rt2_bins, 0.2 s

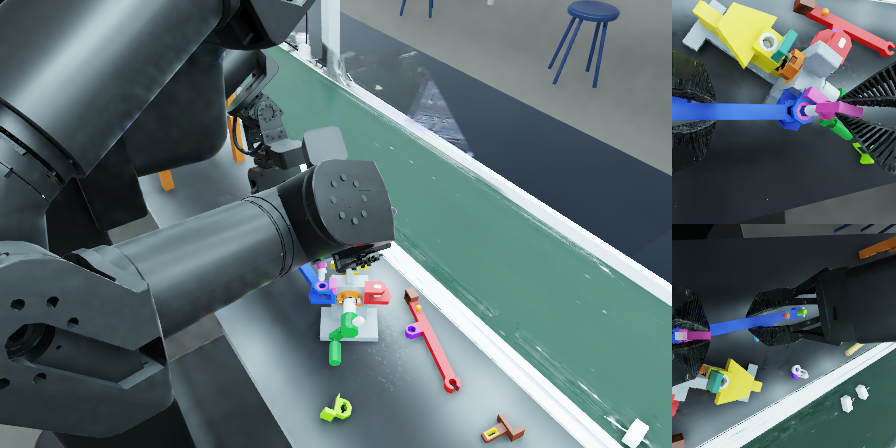R 117 -132 177, 18 59 -78, 96 -28 1, 8. L 124 -32 92, -3 -43 -90, -100 8 -1, 16. Camera -169 -601 717, 42 62 -66, 83 -56 0

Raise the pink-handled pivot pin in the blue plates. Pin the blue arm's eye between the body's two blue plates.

0 128 128 128 128 128 128 255 127 124 128 128 128 128 255
